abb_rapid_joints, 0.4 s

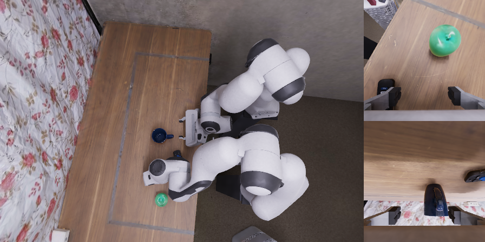R joints 46 16 -13 -148 -146 134 38, 431 -34 95, 87 8 -48, -9 100 -1, 78. L joints -48 26 42 -136 -18 151 -60, 493 238 84, -4 15 -99, 93 37 2, 76. Camera 402 221 1252, 2 -25 -97, -100 -9 0
T_ROB_R: MoveAbsJ [46.4,16.2,-12.5,-148.2,-146.2,134.2,37.5], vmax, fine, tool0;
T_ROB_R: g_MoveTo 78.0;
T_ROB_L: MoveAbsJ [-48.0,25.8,41.7,-135.9,-17.5,150.9,-59.9], vmax, fine, tool0;
T_ROB_L: g_MoveTo 76.4;

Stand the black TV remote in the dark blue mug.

T_ROB_R: MoveAbsJ [45.5,12.3,-14.7,-153.6,-145.8,131.3,35.0], vmax, fine, tool0;
T_ROB_L: MoveAbsJ [-53.8,22.4,40.1,-138.1,-17.6,150.1,-66.8], vmax, fine, tool0;
T_ROB_L: g_MoveTo 77.7;
